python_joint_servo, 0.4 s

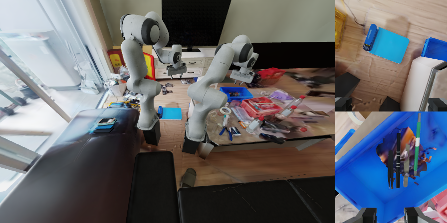R joints -22 39 -16 -85 7 107 30, 537 -592 178, -25 12 -96, -41 -91 -1, 28. L joints -3 -12 -20 -147 -11 135 -2, 393 43 243, -4 -6 -100, 54 -84 3, 78. Camera -597 -104 760, 68 16 -72, 24 -97 0
right.servo_j([-0.383, 0.689, -0.281, -1.481, 0.130, 1.867, 0.528])
right.gripper.move(0.028)
left.servo_j([-0.052, -0.208, -0.350, -2.570, -0.200, 2.348, -0.036])
left.gripper.move(0.078)

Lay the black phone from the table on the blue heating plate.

right.servo_j([-0.382, 0.694, -0.282, -1.477, 0.130, 1.868, 0.531])
left.servo_j([-0.093, 0.113, -0.457, -2.341, -0.066, 2.456, -0.610])
